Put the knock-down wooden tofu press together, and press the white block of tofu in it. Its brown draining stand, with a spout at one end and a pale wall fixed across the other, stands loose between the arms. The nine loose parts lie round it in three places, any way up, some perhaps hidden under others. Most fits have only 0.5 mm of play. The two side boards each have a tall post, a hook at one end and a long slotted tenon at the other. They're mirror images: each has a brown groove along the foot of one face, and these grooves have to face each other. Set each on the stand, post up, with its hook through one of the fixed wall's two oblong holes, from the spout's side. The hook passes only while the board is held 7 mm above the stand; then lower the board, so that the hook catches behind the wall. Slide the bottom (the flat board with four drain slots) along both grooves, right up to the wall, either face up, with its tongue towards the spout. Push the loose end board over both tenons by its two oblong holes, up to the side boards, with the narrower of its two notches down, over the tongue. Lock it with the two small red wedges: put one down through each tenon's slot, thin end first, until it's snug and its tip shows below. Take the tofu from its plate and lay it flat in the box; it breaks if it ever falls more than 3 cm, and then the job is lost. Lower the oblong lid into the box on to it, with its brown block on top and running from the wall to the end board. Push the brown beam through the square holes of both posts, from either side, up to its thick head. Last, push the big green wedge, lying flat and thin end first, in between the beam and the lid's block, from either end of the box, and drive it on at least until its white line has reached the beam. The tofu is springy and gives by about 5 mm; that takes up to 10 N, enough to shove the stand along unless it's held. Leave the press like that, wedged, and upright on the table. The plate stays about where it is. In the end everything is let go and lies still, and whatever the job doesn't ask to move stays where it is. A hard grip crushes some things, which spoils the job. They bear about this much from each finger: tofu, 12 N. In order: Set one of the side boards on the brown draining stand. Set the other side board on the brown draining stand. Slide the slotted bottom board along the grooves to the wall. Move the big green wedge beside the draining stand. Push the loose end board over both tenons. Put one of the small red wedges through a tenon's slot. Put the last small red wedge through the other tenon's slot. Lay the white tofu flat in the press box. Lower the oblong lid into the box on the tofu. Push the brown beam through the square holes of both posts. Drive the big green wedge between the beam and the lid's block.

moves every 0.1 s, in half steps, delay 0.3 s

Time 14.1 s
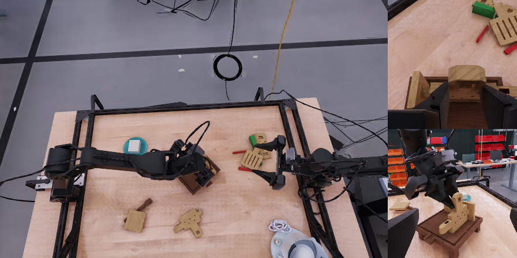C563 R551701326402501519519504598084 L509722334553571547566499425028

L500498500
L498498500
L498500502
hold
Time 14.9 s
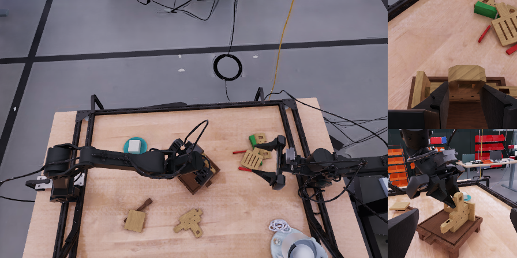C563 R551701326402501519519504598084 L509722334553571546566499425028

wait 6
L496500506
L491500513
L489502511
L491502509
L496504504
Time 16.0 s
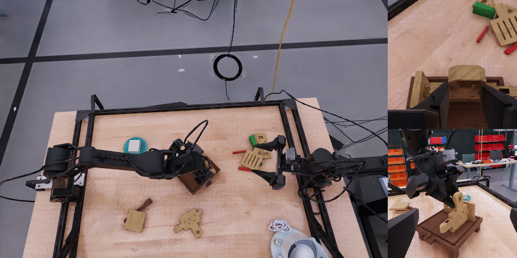C563 R551701326402501519519504598084 L508721335554571546566498425028

L496508502
L500508498
L502510498
L500510500
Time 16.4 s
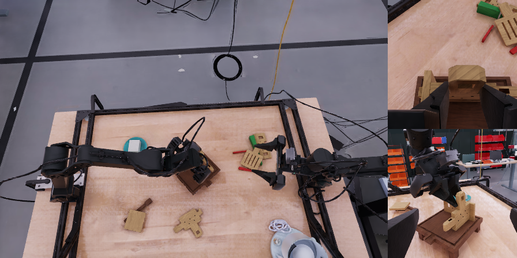C563 R551701326402501519519504598084 L507722336554571546566498425028

L500504502
hold
hold
hold
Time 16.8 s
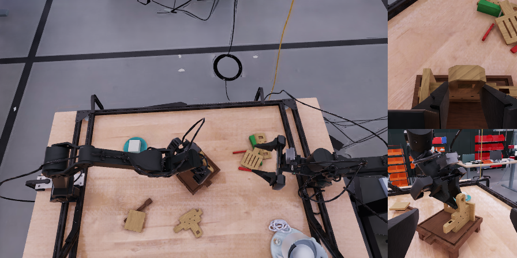C563 R551701326402501519519504598084 L507723336554570546566498425028

L500502498500498500514
L498502500500498500509
L500500502500500500506
hold
hold
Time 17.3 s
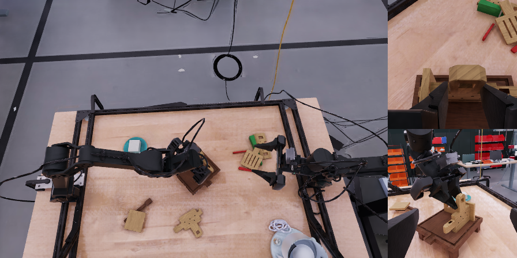C563 R551701326402501519519504598084 L507723336554570546566498425034

hold
L492488492
L485476485
L470472460492494502500
L462476440484486503500
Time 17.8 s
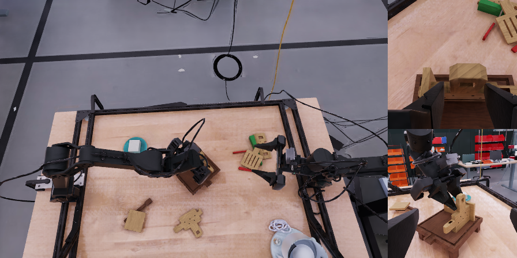C563 R551701326402501519519504598084 L507723336554571546566498425037

L464508404467466510492
L471536382457450513492
L470550374463440516491
L471550376473438516495
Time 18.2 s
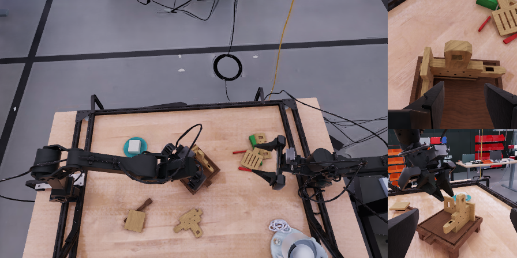C563 R551701326402501519519504598084 L502719329551574545570496428037

L476542396487444515500
L481532415495452510500
L489520449500472506500
L493510476500486502500
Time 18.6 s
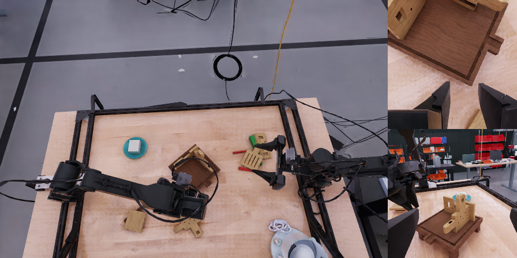C563 R551701326402501519519504598084 L495728302522588542594492467026

L498504494
hold
hold
hold
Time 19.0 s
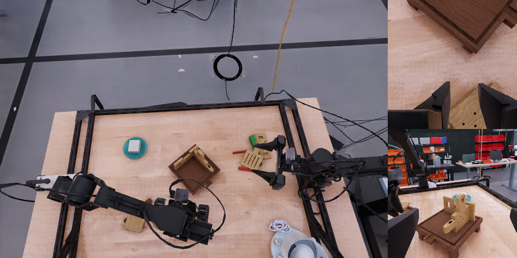C563 R551701326402501519519504598084 L493731293511589545599496484026

hold
L500504494496508504506
L499506488493518510506
L497512478487536515519
L498512470483550519516
L494520460477568521527
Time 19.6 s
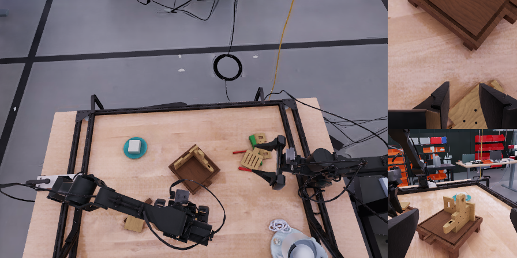C563 R551701326402501519519504598084 L493732292510590543598497482029

L493522451473580520519
L495520458477574515511
L496516466481562509500
L497510480488536503500
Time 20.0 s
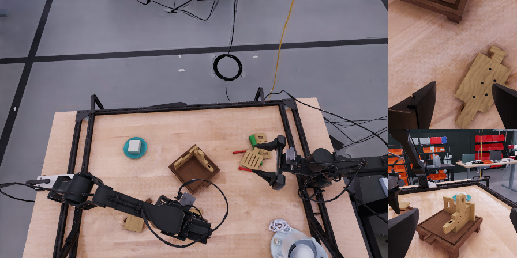C563 R551701326402501519519504598084 L492735286511596525584505446058

L499504488492522502500
L498502492496512502500
L500500494498510500500
L498500496
